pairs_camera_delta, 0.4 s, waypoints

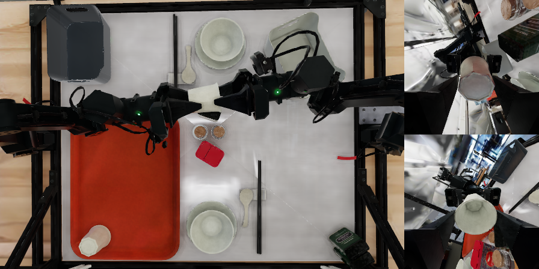R 36 -83 542, -99 14 3, -4 -46 89, 65. L -15 -74 544, 99 -13 -2, -4 -46 89, 54. Camera 697, -3 0 -100

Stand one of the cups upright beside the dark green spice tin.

R: position x=+0 y=+0 z=+0 rotation rx=-0.5 ry=+0.0 rz=+0.1 grip=-40 | L: position x=+0 y=+0 z=-1 rotation rx=+0.0 ry=+0.7 rz=+0.0 grip=+21
